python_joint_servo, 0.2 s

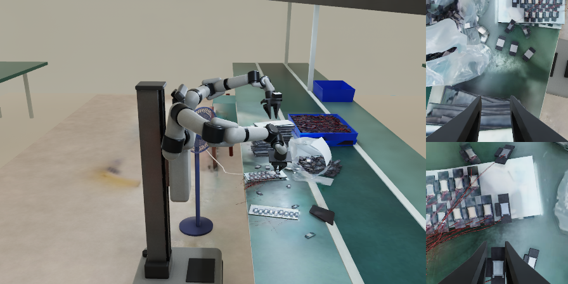R joints -78 51 -70 -101 30 28 -63, 494 -85 73, -4 42 -91, 100 7 -1, 17. L joints -64 70 -28 -112 26 46 -87, 499 212 241, 10 -48 -87, -97 -24 1, 29. Torso joints 440. Base. Camera 248 -1806 834, -3 94 -34, 100 3 0
right.servo_j([-1.367, 0.883, -1.222, -1.756, 0.528, 0.484, -1.103])
right.gripper.move(0.017)
left.servo_j([-1.111, 1.230, -0.489, -1.951, 0.455, 0.805, -1.522])
left.gripper.move(0.029)
torso.move(0.440)
base.move(0.000, 0.000, 0.000)

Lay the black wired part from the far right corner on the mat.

right.servo_j([-1.368, 0.970, -1.248, -1.795, 0.533, 0.444, -1.100])
right.gripper.move(0.012)
left.servo_j([-1.147, 1.197, -0.546, -1.936, 0.444, 0.785, -1.517])
left.gripper.move(0.030)
base.move(0.000, 0.000, 0.001)
